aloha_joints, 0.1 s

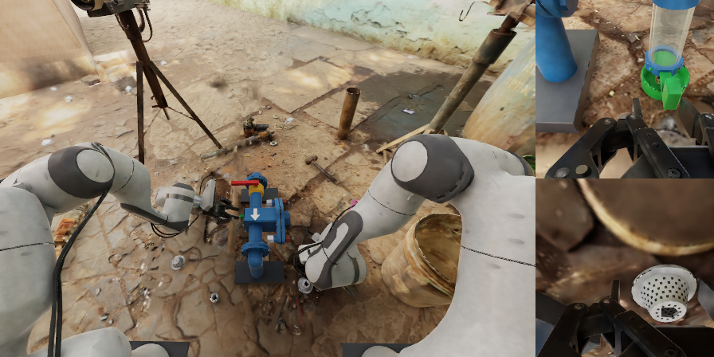R joints -10 54 17 -146 -11 185 -123, 272 -159 8, -24 24 -94, -71 -71 0, 76. L joints 24 63 -23 -104 -64 137 -25, 556 144 71, 8 -85 -52, -100 -7 -3, 42. Camera 60 -12 919, 64 1 -76, 1 -100 -1
[0.417, 1.104, -0.402, -1.815, -1.119, 2.394, -0.428, 0.48, -0.174, 0.945, 0.303, -2.554, -0.194, 3.238, -2.149, 0.87]

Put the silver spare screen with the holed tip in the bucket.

[0.434, 1.041, -0.381, -1.872, -1.087, 2.352, -0.448, 0.48, -0.180, 0.945, 0.305, -2.554, -0.200, 3.235, -2.148, 0.87]
